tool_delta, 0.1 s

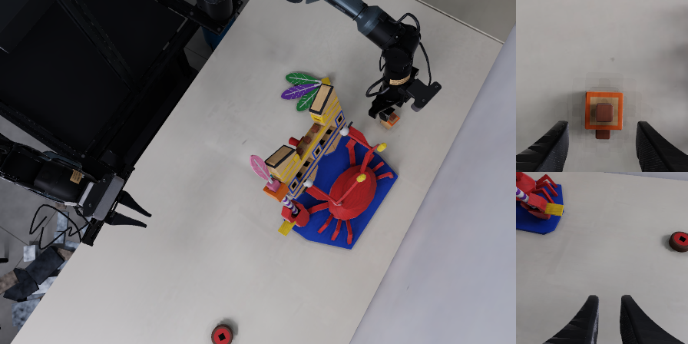R -232 738 66, 72 60 -34, -41 -2 -91, 15. L 346 901 360, 24 94 -24, -70 -1 -71, 51. Camera 964, 0 98 21, 100 0 0

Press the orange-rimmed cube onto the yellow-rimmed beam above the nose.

R500500500500500500501 L501504515499500503501
